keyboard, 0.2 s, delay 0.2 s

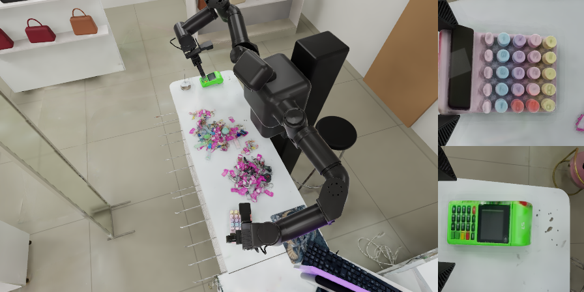R -107 1142 1349, 26 96 9, 31 1 -95, 100. L 107 1210 310, 0 98 17, 100 0 3, 103. Camera 1226, 0 83 56, 100 0 0

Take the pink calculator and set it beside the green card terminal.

L> d2 r9 w2 x40
